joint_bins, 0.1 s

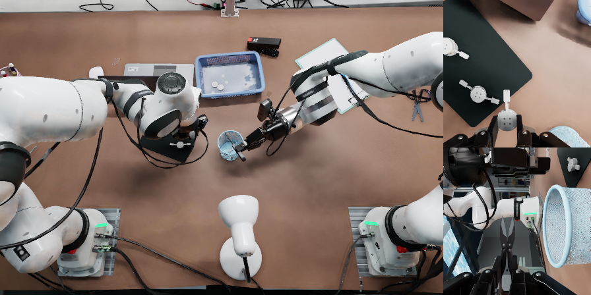R joints 4 38 32 -128 84 108 -71, 247 -15 155, -49 87 0, -1 0 -100, 17. L joints -48 9 0 -139 -2 150 -75, 325 151 94, 1 -2 -100, 47 -88 2, 27. Camera -46 29 1028, 32 2 -95, -1 -100 -2

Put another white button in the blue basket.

128 128 128 128 128 128 128 48 129 128 126 130 128 126 141 1
